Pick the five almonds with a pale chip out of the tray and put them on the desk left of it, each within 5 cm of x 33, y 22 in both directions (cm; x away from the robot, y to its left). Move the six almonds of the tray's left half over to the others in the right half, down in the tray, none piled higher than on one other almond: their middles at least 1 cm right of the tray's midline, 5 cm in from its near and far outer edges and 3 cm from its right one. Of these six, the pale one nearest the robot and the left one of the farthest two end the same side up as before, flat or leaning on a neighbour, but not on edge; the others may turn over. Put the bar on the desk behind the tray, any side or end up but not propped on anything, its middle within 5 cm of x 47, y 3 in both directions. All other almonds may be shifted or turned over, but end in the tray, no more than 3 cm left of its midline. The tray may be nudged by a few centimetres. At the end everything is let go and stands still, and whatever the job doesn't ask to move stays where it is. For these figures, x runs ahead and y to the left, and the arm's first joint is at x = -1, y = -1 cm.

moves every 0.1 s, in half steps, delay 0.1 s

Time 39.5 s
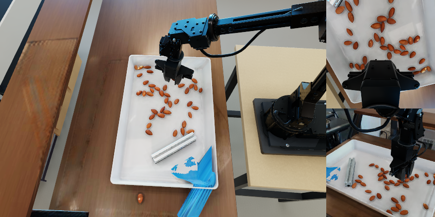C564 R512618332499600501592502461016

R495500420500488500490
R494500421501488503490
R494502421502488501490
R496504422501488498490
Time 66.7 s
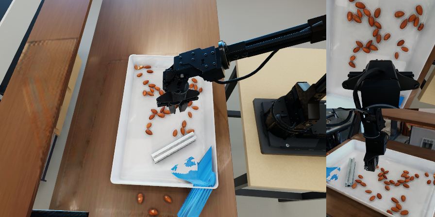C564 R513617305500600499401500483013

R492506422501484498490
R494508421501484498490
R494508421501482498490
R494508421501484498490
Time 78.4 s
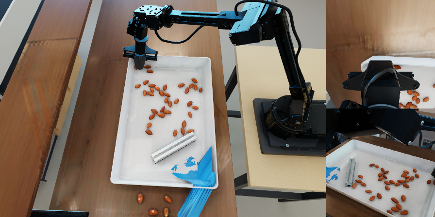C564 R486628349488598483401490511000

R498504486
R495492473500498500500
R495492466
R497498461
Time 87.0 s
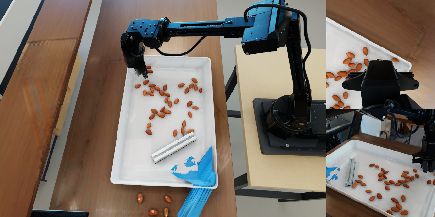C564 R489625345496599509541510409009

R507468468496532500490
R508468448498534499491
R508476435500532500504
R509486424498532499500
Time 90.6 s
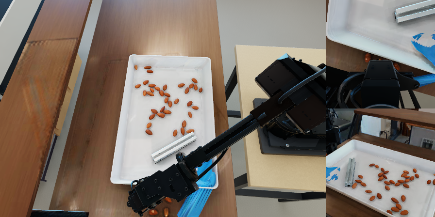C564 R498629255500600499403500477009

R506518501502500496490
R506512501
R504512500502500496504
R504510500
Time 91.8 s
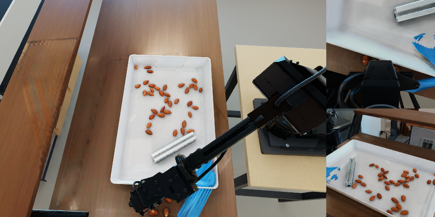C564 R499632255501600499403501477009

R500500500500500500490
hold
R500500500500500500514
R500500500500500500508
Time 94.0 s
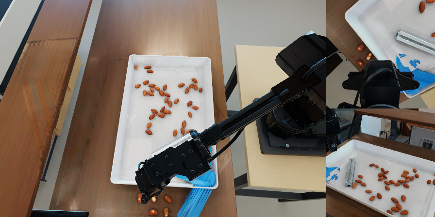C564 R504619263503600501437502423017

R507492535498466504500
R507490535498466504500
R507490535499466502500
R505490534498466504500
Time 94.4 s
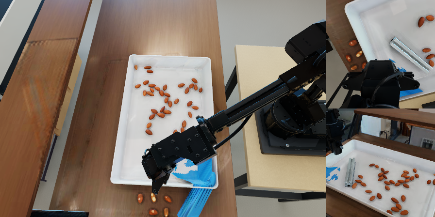C564 R507619270503600501461502408017

R505492534498466504500
R507494535499466502500
R509494536499466502500
R509494536498466504500
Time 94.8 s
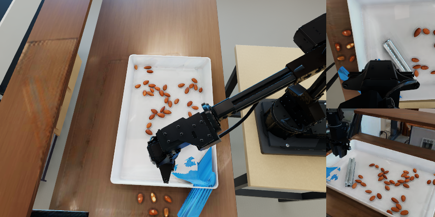C564 R509619276503600501488502401017

R507494535498466504500
R507496535499466502500
R508498533501466503500
R507502530498466504500
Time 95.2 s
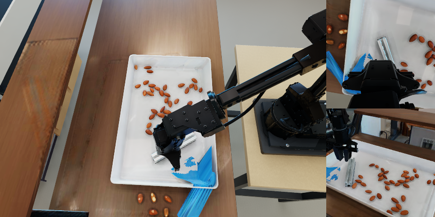C564 R512620283502600501516501401017

R505502530498466504500
R504498520499484502500
R500498513499488502500
R499500511500480504500
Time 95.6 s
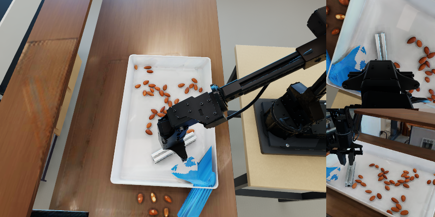C564 R513621287502600501536501407017

R500506509499488502500
R499508506
R497510505500498500500
R499512506
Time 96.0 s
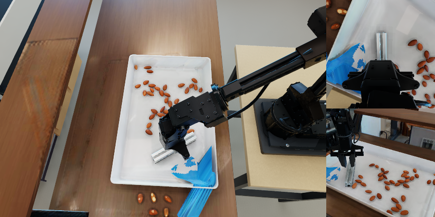C564 R513622288501600501543501410017

R497512505500496500500
R498510504
R500506504
R498500504
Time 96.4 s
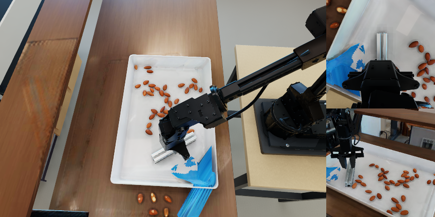C564 R513624288501600501545501411017

R497500505
R498500504
R498500504
hold
hold
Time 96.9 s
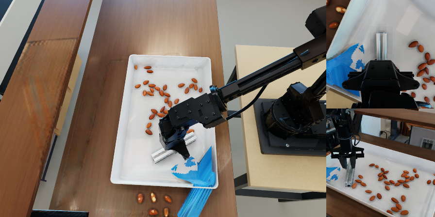C564 R513624288501600501545501411017

hold
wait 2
R499498502500500500514
R500498500500500500514
R498500499500500500508
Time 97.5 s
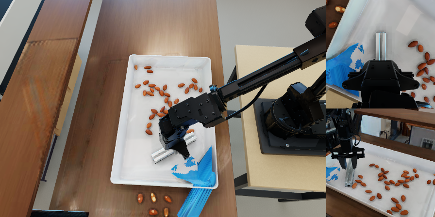C564 R513624289501600501545501411026

hold
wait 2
R500508500
R500514500
R499518502
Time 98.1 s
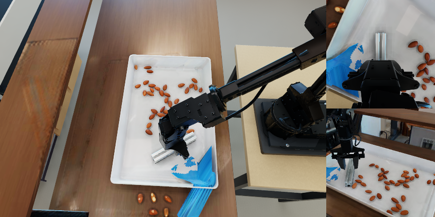C564 R513625289500600501545501411031

R501518503
R502518501
R500516500
R502514501
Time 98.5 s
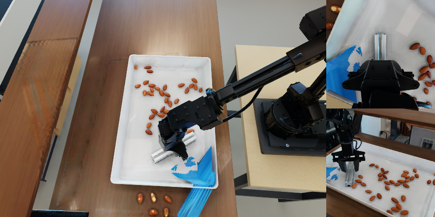C564 R513628289500600501545501411031

R502506501
hold
hold
hold
R500502500500500500478
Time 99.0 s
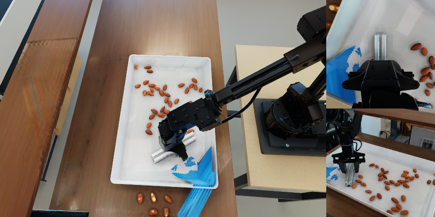C564 R513629289501600501546501411031

R500500500500500500478
R502502501500500500489
R502502501500500500490
R500500500500500500490
R508496506499514502490
R519490512500528504490
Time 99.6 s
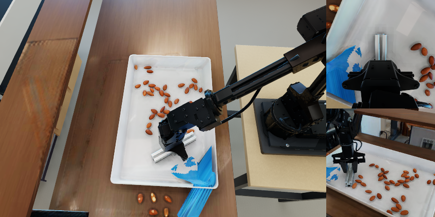C564 R513629289500600501545501411020

R528494516501534503490
R526496515499530502490
R511500532501518498490
R495504547502510496490
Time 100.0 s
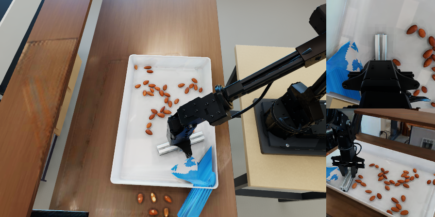C564 R517629291499600501526501403020

R488504555500512496490
R486500555501510498490
R483500556501512498490
R485502557501512498490
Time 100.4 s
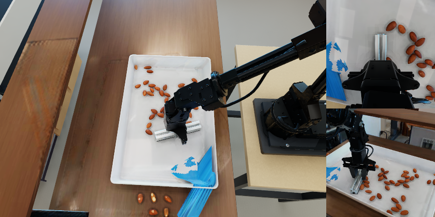C564 R515629300500600500520500402020

R488502546500524500490
R496502536501538498490
R497502532501540498490
R496500530501536498490
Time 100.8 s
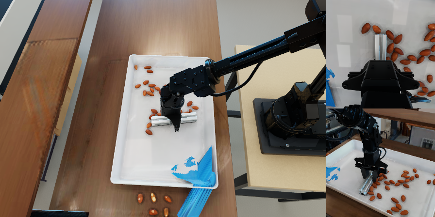C564 R513629308500600500503500400020

R497502523501520498490
R497502519
R499500506
R500502500
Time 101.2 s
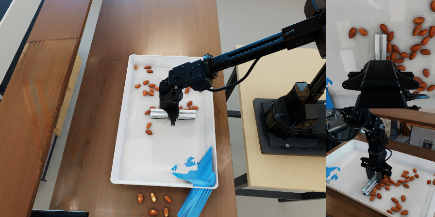C564 R513629311500600500491500400020

R496492491501500503490
R495482484
R495470473
R496460467
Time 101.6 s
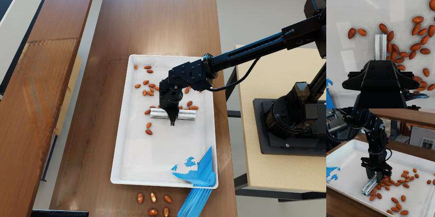C564 R513629310501600500489500401020

R477476453501506503490
R459492444501514503490
R452500438501514498490
R455504437501514498490
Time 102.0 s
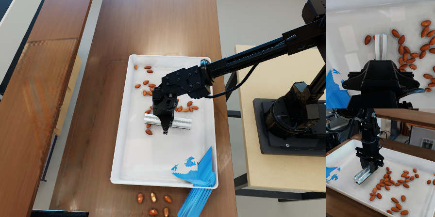C564 R508625302500600500479500402020

R452500438500514500490
R455498437500516500490
R475514461502508501490
R494528481
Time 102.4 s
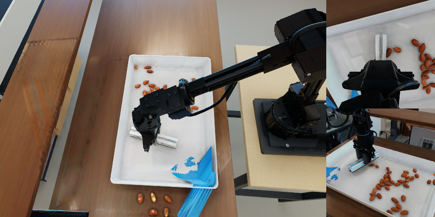C564 R500626291501600500467500405020

R500522500
R500512509
R503498521501498503490
R507488530500496504490
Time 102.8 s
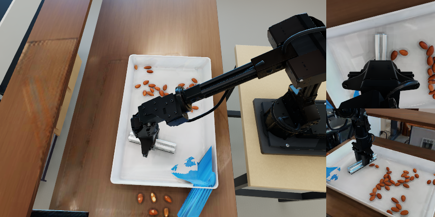C564 R499629290500600500469500405020

R513490542500498500490
R513494546500500500490
R513496546
R511496546502498501490
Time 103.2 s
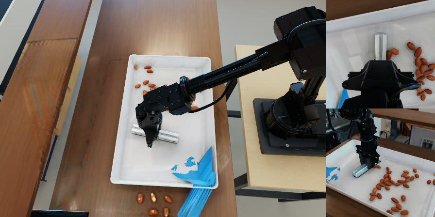C564 R501629297500600500472500404020

R512496544
R512496544500498500490
R509498540500490500490
R507498535502484501490
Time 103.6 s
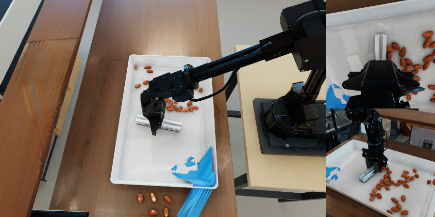C564 R503629305500600500477500403020

R505496530502482501490
R505496530502480501490
R505498522501490498490
R504498520
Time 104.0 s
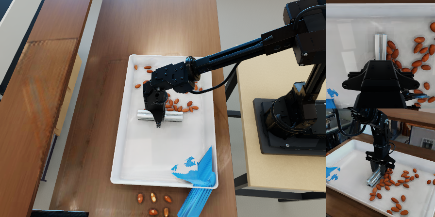C564 R504629310500600500490500400020

R503496508
R499496497
R497490487
R497484479
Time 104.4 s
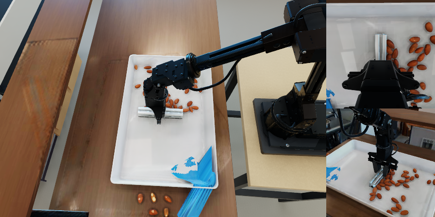C564 R504629312500600500490500401020

R490460471
R489438463
R486452471
R489474486501498507490
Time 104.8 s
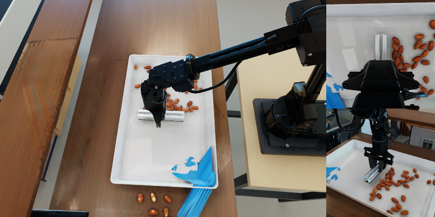C564 R504624308503600500489500401020

R496488494
R497490496
R497490496
R497490496
R496492498
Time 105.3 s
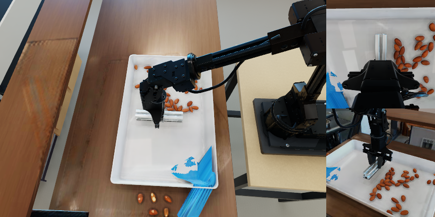C564 R504623307501600500489500401020

R497494496
R498496499
hold
hold
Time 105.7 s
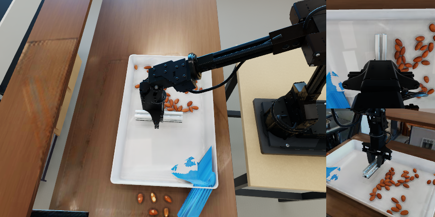C564 R503622306500600500489500401020

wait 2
R495496502499512497490
R487494507499524497490
R480492504498532499490
R480490504498536499490
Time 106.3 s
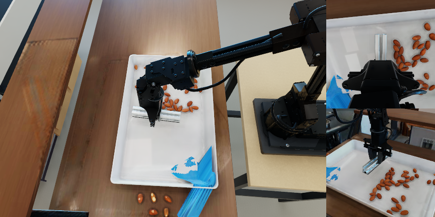C564 R501619306499600500478500402020

R476492504497538501490
R474496503497538501490
R474502503498536499490
R472504502498536499490
